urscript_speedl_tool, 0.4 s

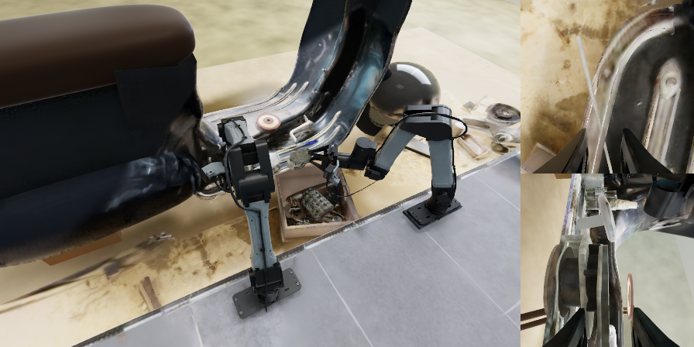R 189 716 701, -98 2 19, -1 -100 2, 34. L -128 743 581, -28 93 -23, -62 1 79, 25. Camera 769, 0 76 65, 100 0 0

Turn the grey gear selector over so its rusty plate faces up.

speedl(in_tool([-0.001, 0.001, 0.010, -0.01, 0.02, 0.00]), a=5) # right
rq_move(168) # right
speedl(in_tool([-0.001, -0.002, 0.000, 0.00, 0.00, 0.00]), a=5) # left
rq_move(190) # left
